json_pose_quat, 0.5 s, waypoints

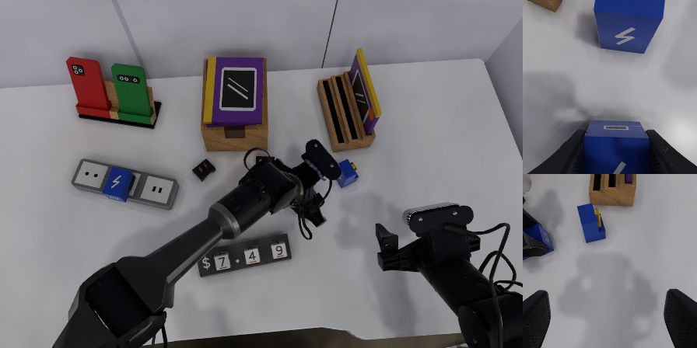R 248 -275 164, 69 8 -72, 12 -99 0, 77. L 359 -146 29, 23 -39 -89, -86 -51 -1, 36. Camera 100 -34 799, 37 -3 -93, -7 -100 0
{"right": {"position": [0.248, -0.275, 0.164], "rotation": [0.023, -0.926, -0.057, -0.374], "gripper": 0.077}, "left": {"position": [0.359, -0.146, 0.029], "rotation": [0.112, 0.843, -0.485, 0.203], "gripper": 0.036}}

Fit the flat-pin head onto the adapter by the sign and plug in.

{"right": {"position": [0.283, -0.210, 0.222], "rotation": [0.054, -0.850, -0.195, -0.486], "gripper": 0.061}, "left": {"position": [0.359, -0.144, 0.058], "rotation": [0.112, 0.844, -0.484, 0.204], "gripper": 0.024}}
